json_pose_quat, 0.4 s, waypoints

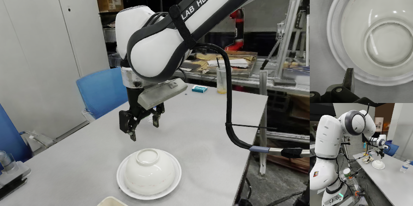R 662 48 182, 2 -2 -100, 25 97 -2, 88. Camera 361 412 519, 51 -73 -45, -84 -55 -7
{"arm": {"position": [0.662, 0.048, 0.182], "rotation": [0.013, 0.128, 0.992, -0.010], "gripper": 0.088}}

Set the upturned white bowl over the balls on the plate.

{"arm": {"position": [0.660, 0.050, 0.193], "rotation": [-0.001, 0.133, 0.991, 0.000]}}
